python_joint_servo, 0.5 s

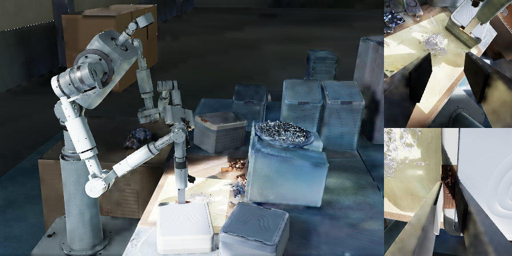R joints 152 -80 -91 -103 12 123 -5, 376 -328 81, 1 1 -100, 18 -98 -1, 16. L joints -139 -92 156 -124 -10 85 -30, 348 -58 212, 21 -67 -71, -71 -60 36, 45. Camera 570 -1774 921, -10 93 -34, 99 10 0
right.servo_j([2.657, -1.401, -1.596, -1.792, 0.215, 2.154, -0.093])
right.gripper.move(0.016)
left.servo_j([-2.432, -1.610, 2.726, -2.171, -0.179, 1.487, -0.532])
left.gripper.move(0.045)

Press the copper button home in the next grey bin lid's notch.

right.servo_j([2.670, -1.403, -1.595, -1.795, 0.212, 2.178, -0.095])
right.gripper.move(0.001)
left.servo_j([-2.432, -1.604, 2.767, -2.166, -0.133, 1.471, -0.504])
